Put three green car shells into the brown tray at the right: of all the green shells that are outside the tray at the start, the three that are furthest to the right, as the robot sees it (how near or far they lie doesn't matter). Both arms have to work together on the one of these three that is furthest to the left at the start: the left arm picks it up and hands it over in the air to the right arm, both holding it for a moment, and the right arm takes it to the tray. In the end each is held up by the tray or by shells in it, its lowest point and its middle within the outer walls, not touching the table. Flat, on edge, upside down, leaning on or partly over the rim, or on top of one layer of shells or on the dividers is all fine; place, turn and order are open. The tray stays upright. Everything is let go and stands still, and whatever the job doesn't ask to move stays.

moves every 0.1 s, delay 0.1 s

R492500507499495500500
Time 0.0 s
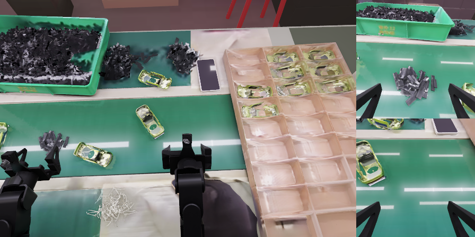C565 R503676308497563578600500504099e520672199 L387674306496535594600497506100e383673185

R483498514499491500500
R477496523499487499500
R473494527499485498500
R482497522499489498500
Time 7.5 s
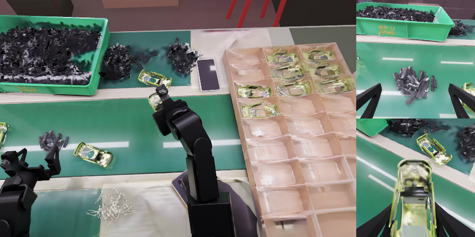C565 R485663334461570560584501554052e530659236 L387674306496535594600497506100e383673185

hold
R513500498
R525500496
R539502495
R540505493
R535508492
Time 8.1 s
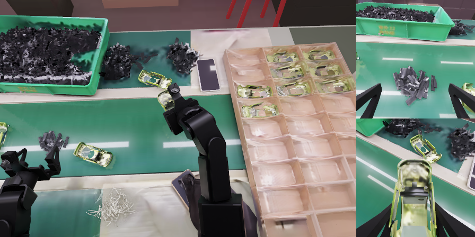C565 R497659334460568562584499555052e536657235 L387674306496535594600497506100e383673185

R535512490497502499490
R537514490497502499490
R537513491497501500490
R539513491497501500490
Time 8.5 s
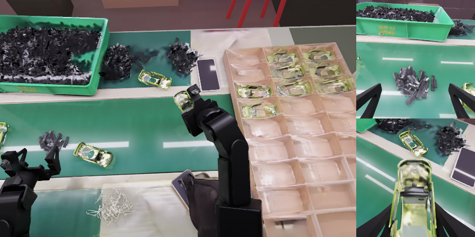C565 R510659332461568562584499555052e545654231 L387674306496535594600497506100e383673185

R539513490497502500490
R537514490496502500490
R537513490497501500490
R538513491497501500490
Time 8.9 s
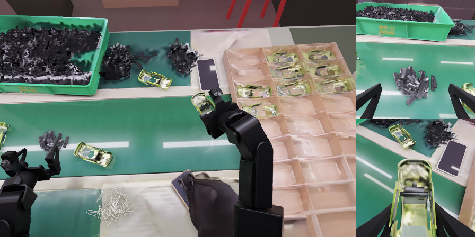C565 R523659330460568562584499555052e553650228 L387674306496535594600497506100e383673185

R539514490496502500490
R539514490496502500490
R538513490497501500490
R538513490497502500490
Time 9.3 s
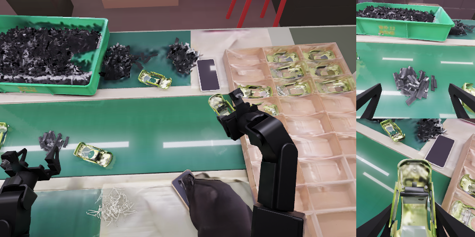C565 R536659329461568562583498555052e559646225 L387674306496535594600497506100e383673185

R540513490497502500490
R539513490497501501490
R539513490496502501490
R540511491496503501490 L507500502500502501493
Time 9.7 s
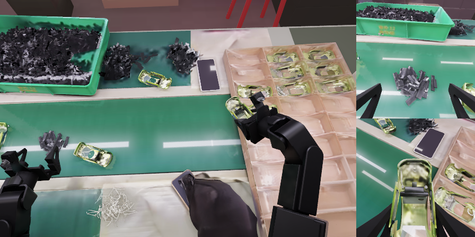C565 R552661326461569561583499555052e566640223 L387674306496535594600497506100e383673185

R539508493498502500490 L515499504500504501493
R539506495 L518498505500505502500
R537515494498503500490 L521497507500507503500
R534525494498502501490 L523498509499510503500
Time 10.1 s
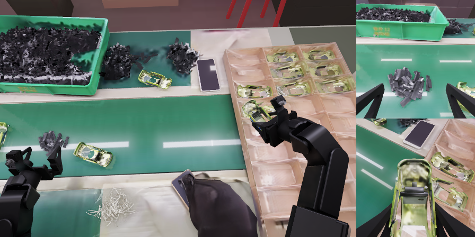C565 R563662325461569561583498555052e570635222 L391673307499535594600499501092e383673187

R528529493497502501490 L521499509499509503500
R520531495496503501490 L521499510500510504500
R510533496497501501490 L525500511499513505500
R503529497497501501490 L528500513499514505500
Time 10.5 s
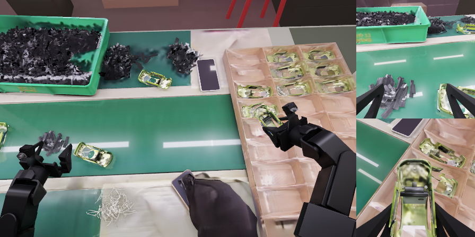C565 R573671324462568562584498554052e572631224 L403673311514537592599503484092e381673192

R500525497497501501490 L527499515500514505500
R497518499 L528500514499514505500
R497515498 L527501513498514505500
R496510499498500501519 L526500513498514504500
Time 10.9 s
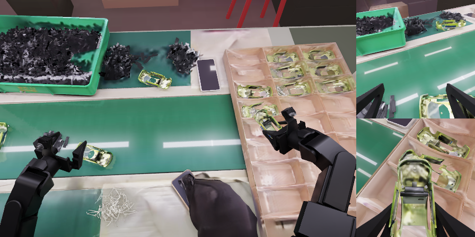C565 R575676324462569562585499553052e572631225 L413672315528538588594508467092e377671200

R495508499498500501519 L524501514499514505500
R495497500498500501518 L522502514499514505500
R495486500 L522502513498515505500
R491474503501499500500 L516502512498513505500
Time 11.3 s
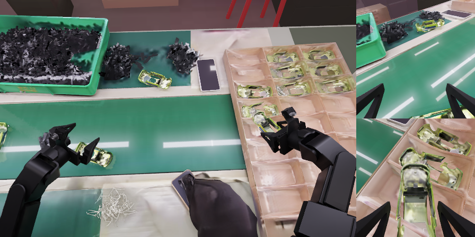C565 R574674323462570560585501553069e572631225 L426671320546542579583513445092e374668212

R487470505 L512502511498510504500
R485473505502499499500 L509504508498509504500
R477486510502499499500 L509504507498510504500
R468496513502498499500 L507503508498510504500
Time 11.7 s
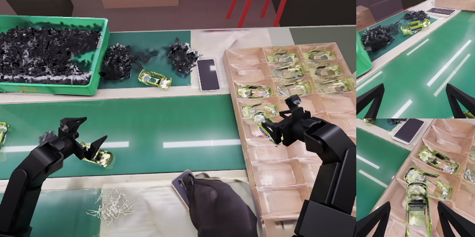C565 R571660327464568563585497552069e571632225 L432671323556545570573515433092e371665222

R460504515 L505502509499509504500
R456508517501497500500 L504502507498509504500
R458510517 L504503506497510504500
R458509518501498500500 L502502507498509504500
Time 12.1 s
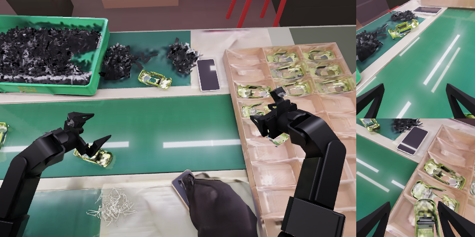C565 R559660332464567564585495553069e567636228 L436670325563549560561516422092e369660229

R458508519502498500500 L500502507498509504500
R457509518502497500505 L499504504498510504500
R458509518502498500500 L497504505498510504500
R458509519502498500506 L496503505498509504500
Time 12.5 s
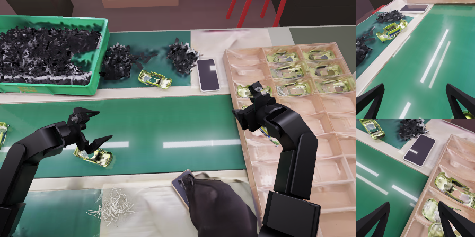C565 R546661339465566567585492553073e560641232 L438671325570553549548516414092e367655237

R457509518 L495503504498509504500
R458509518501498500500 L495502503497510504500
R458509518502498500505 L493503502497510504500
R457510518501498500505 L492502503498509504500
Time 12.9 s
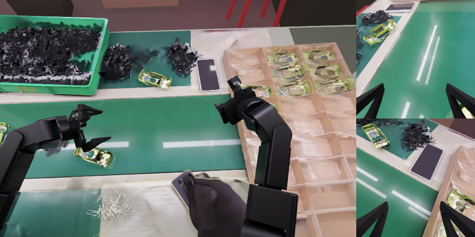C565 R534663346465564569584489553078e553644238 L438671325574557536533516407092e365649243

R457510517501497500500 L491503501497509504500
R457510518 L491504500497510505500
R459512518500499500500 L489503501498509505500
R459513517500499500500 L488502500497509504500
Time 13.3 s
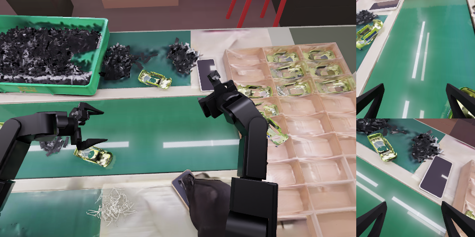C565 R521663353466562571584486553080e546645244 L437671323576561522517514402092e363643250

R456514516500498501507 L486503498497509505500
R458514517500498500507 L485503498497509505500
R459513516500498500505 L486502497498510505500
R459513516500498500505 L484503497498509505500
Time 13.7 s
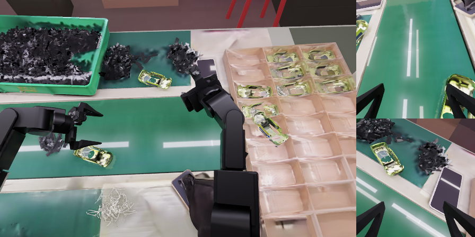C565 R507665360465559573583484553086e538646250 L434671320575565508500511401092e361636255

R459514516 L484502495497509505500e490472515
R458514516499498500500 L483503495497509505500e489469516
R457514516500498499500 L478504494498510507500
R458515515500498499500 L480503493498510506500
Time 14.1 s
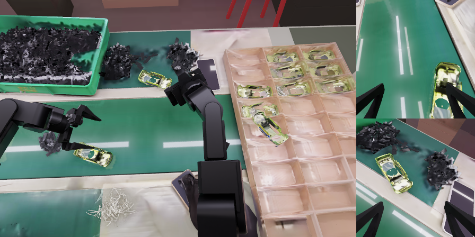C565 R495666367465557574583481553090e530644256 L430672316572569494484507401092e359627260

R459515513 L483502492498509505500
R471513507 L489499497499505503500e493476510
R475512506499499500500 L485500495499505504500e489472509
R478512507 L477503490499508507500
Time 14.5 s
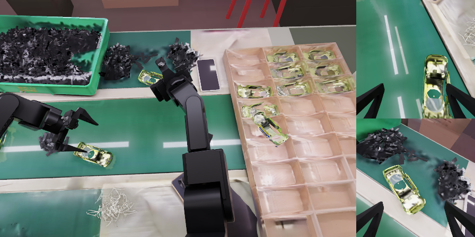C565 R485668371465556575582480553090e524642261 L426673313569571484474503404092e358621263

R474512506498498499500 L479501490500507505500
R477509502 L492498494500504502500
R485508500 L493497496501503501500e493481504
R491510499 L492497495e491478504
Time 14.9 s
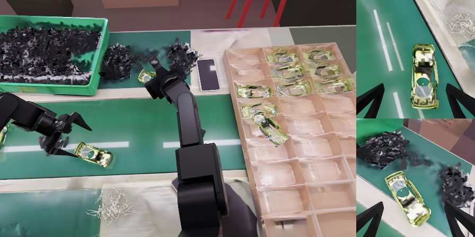C565 R480669373464556575582480554090e521641264 L422674310566572479468501405092e355616264

R490509499 L484500494501503505500
R488508499 L488500495
R487507499 L493500495501502501500
R487508498 L493498494500503500500e494484502
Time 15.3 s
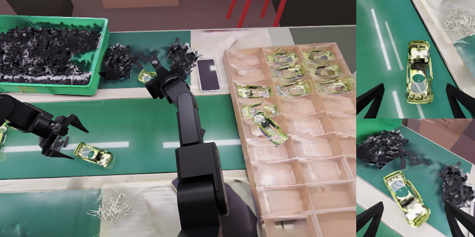C565 R480669374465556575582480554090e521640264 L419673308564573477466501406092e352610264

R487507498 L490500494e494481503
R488507498 L490499497501502503500
R489507498 L495498500
R489507498 L499498500
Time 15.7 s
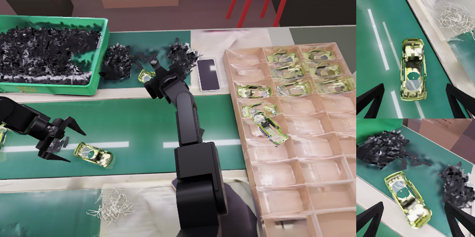C565 R480669374465556575582480554090e520640264 L417674306563574476464500407092e351607265

R489507498 L498499500
R489507498 L499498500
R491505498 L499498500
R497503499 L499498500
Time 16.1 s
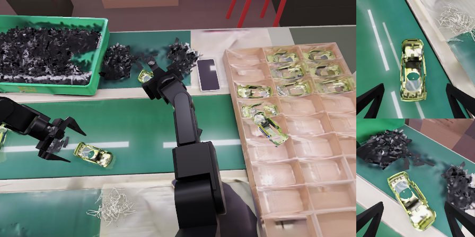C565 R477671374464557574581480555090e519640265 L417674306563574476464500407092e351607265

R500502499 L498498501
R501502499 L499498501
R501502499 L498498501
L498498501
L498498501
L498498501
R501502499 L498498501
L498498501
L498498501
R502509507501501500510 L498498501
R504516515501501500510 L498498501
R502526513497501500506 L498498501
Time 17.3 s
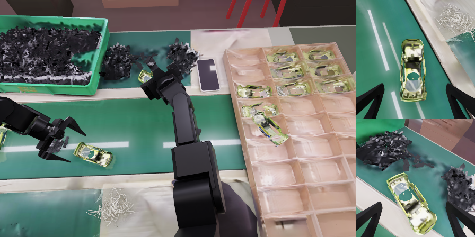C565 R478672375464555576581479554096e518639266 L417674306563573476464500407092e351607265

R497527510 L498498501e500487504
R496527504 L504512500500499501500e505494505
R499527499497500499500 L506527498500499502500
R502517499 L508527496
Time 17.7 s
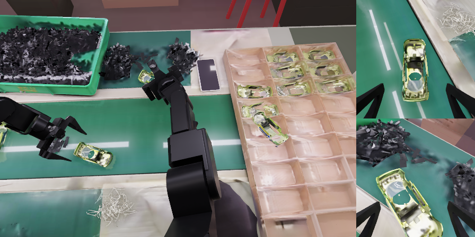C565 R478682379464555575582479554099e515631272 L417676308563575479465503406092e352605266

R502509500 L510528491497499500494
R498503502 L510525495498499500494
R494502499497500502493 L508520497499500501493e512506505
R491503495495500504493 L506516496e510503504
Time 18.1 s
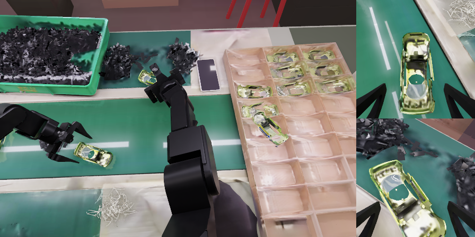C565 R479685379465557575582479554097e514629273 L420684306563574479466502406085e354608266

R488503493495500506482 L503508496
R488501494495501507487 L503503500
R487503493495500507478 L503503500499499500488
R487505492496500506486 L503503500499499500488
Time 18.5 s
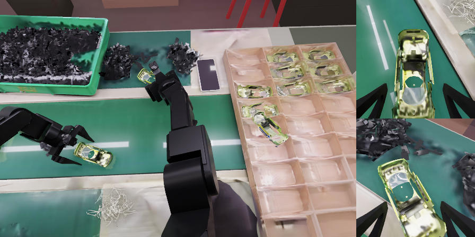C565 R477684378463560571583487554074e513629273 L420686305563575477465501406080e356609267

R488505493497500504480 L503502500499499499479
R489505494499499503487 L504502500499500499486
R490504495499499502460 L503502500499500500460
R491504496499499502460 L503503500500500500460
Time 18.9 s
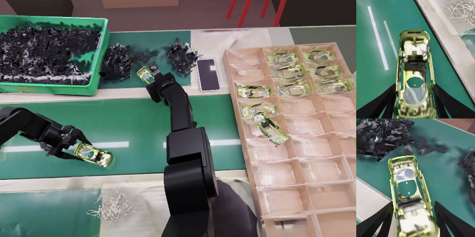C565 R476685376461561569584491554059e513631272 L420685305564574478466501406052e356609267

R492503496500499502460 L503503500500500500460
R493504496499500502460 L503503499499500500460
R494504497 L503503499499500500460
R495494496 L503496499
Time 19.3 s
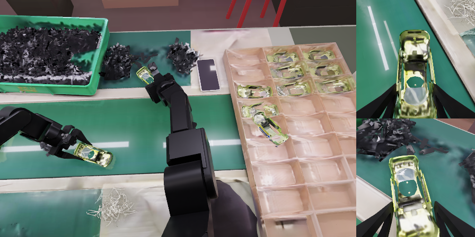C565 R475685376461561569583491555059e513632272 L420685305564574478466501406052e356609267

R495485495 L503489500
R504469489501499503490 L503476500500498500490
R514455485501500504490 L504464502501495499490e483484496
R530450482504501504490 L501458504502491498490e476481491
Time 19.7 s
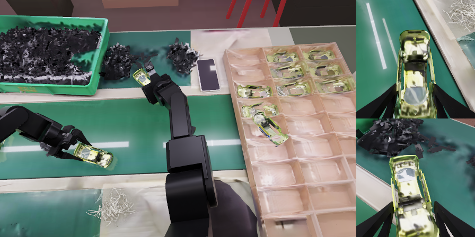C565 R473680371459565564583497556058e515638267 L422681304563574478469498405052e354608266

R537454478504502504490 L496463505503489500490
R532466480504502503490 L497476498501492500490
R523476483503501502490 L500481495500494500490
R514485489 L502486498501497500490
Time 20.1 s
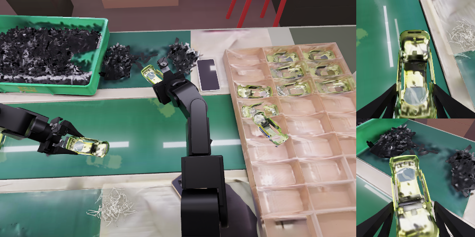C565 R484666362457563565583500555058e522647257 L421668306566574490485499401052e346602262

R511489493 L500490498501499500490
R508494496 L499496500
R508498498 L500497499
R507499499 L500498500
